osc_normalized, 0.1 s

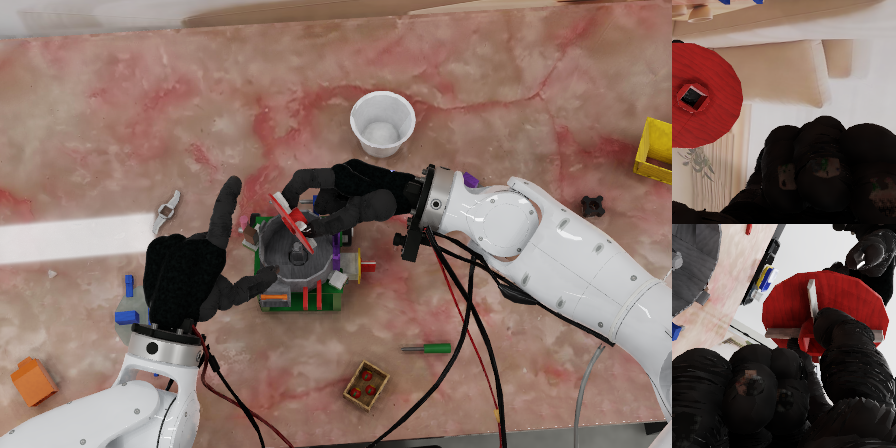R 433 -7 278, -49 86 15, -84 -51 16, 21, tips 14 -129 196, 9 -164 196, 8 -122 129, 21 -120 123, 32 -118 111. L 423 69 276, 50 -75 -43, 83 28 48, 85, tips -43 92 191, -39 201 196, -1 122 126, 9 123 120, 18 125 100. Camera 79 -20 1214, 34 -3 -94, -9 -100 0

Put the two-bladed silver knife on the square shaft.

[-0.001, 0.004, -0.047, -0.145, -0.126, 0.040, 0.75, 0.000, 0.000, 0.000, 0.000, 0.000, 0.000, 0.000, 0.000, 0.000, 0.000, 0.000, 0.000, 0.000, 0.000, 0.000, 0.078, 0.072, -0.122, 0.105, 0.095, 0.008, -0.51, 0.020, 0.015, 0.003, 0.018, -0.018, 0.002, 0.000, 0.000, 0.000, 0.000, 0.000, 0.000, 0.000, 0.000, 0.000]
